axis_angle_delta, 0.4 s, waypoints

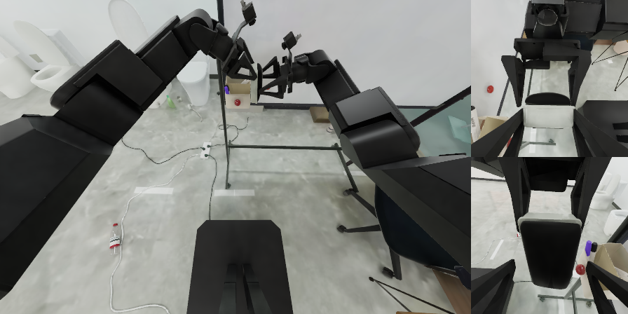R 657 -62 1077, 1 95 -32, 100 0 4, 84. L 653 -28 1116, 0 -82 -57, -100 0 0, 54. Base. Camera 218 26 1337, 50 0 -87, 0 -100 0

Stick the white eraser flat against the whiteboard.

right position: -0.1 1.9 -0.3; rotation: 0.99 0.02 -0.16 1.4; gripper: 7.1
left position: 0.0 0.0 0.0; rotation: 0.61 -0.24 0.75 0.1; gripper: 4.8
base: 0.0 0.0 0.0
